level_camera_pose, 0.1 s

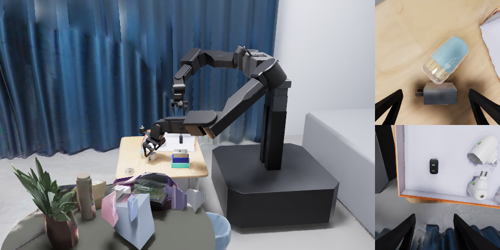R -49 661 1986, 1 100 1, -99 1 -11, 52. L -196 777 1710, -33 93 16, 43 0 91, 92. Camera 824, 0 34 94, 100 0 0
R488665746501600501401501489052 L451694677467593516543500591092

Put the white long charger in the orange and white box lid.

R487661754501600500401501490053 L452698677469594514543501590093
